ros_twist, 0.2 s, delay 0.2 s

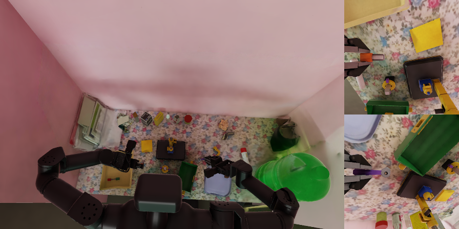R 337 -261 80, 39 48 -78, 79 26 55, 13. L 262 161 103, 0 -44 -90, -18 -88 44, 18. Camera 65 -43 1399, 40 2 -92, 6 -100 1

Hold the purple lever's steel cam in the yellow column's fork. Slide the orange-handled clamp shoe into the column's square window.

right_twist: {linear: {x: 0.031, y: 0.037, z: 0.011}, angular: {x: 0.03, y: -0.34, z: -0.06}}
right_gripper: {position: 0.000}
left_twist: {linear: {x: 0.025, y: -0.083, z: 0.030}, angular: {x: -0.32, y: 0.00, z: 0.10}}
left_gripper: {position: 0.000}
